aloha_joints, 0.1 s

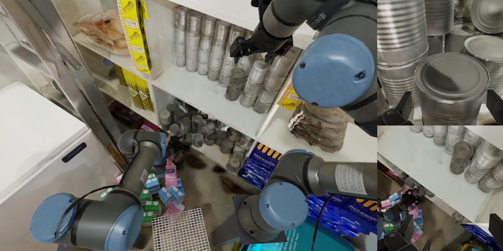R joints -43 -53 -111 -86 69 43, 371 -239 423, 47 -2 -88, 0 -100 3, 88. L joints -100 -208 -57 58 57 14, 597 -80 -425, 65 -66 -38, -72 -70 0, 88. Camera -104 -16 767, 57 -6 -82, -5 -100 4
[-1.739, -3.636, -0.992, 1.019, 0.998, 0.252, 1.00, -0.744, -0.928, -1.939, -1.507, 1.198, 0.747, 1.00]

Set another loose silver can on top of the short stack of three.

[-1.743, -3.640, -0.978, 1.011, 1.001, 0.249, 1.00, -0.744, -0.928, -1.939, -1.507, 1.198, 0.747, 1.00]
